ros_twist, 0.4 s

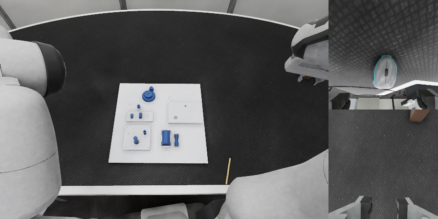R 389 -567 215, 3 -1 -100, -41 -91 0, 28. L 307 536 74, -72 -15 -68, 20 -98 0, 76. Camera -11 13 809, 51 -8 -86, -14 -99 0

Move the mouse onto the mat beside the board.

right_twist: {linear: {x: -0.009, y: -0.028, z: 0.008}, angular: {x: 0.00, y: 0.00, z: 0.00}}
right_gripper: {position: 0.029}
left_twist: {linear: {x: 0.000, y: 0.000, z: 0.000}, angular: {x: 0.00, y: 0.00, z: 0.00}}
left_gripper: {position: 0.078}
